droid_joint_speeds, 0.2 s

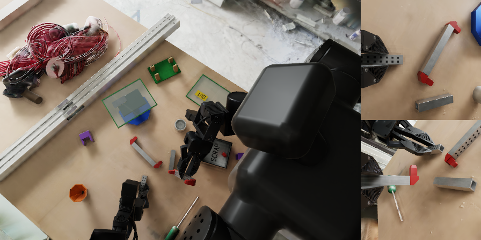R joints -4 -26 55 -134 -144 -16 -68, 148 146 136, -20 77 -60, -74 -52 -42, 18. L joints -21 96 -69 -127 42 13 -12, 251 283 22, 23 -45 -86, -89 -45 0, 18. Camera 137 185 964, 17 -22 -96, -79 -62 0

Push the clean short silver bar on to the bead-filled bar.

[0.00, 0.00, 0.00, 0.00, 0.00, 0.00, 0.00, 1.00, -0.01, -0.01, 0.02, -0.02, 0.01, 0.03, 0.01, 1.00]
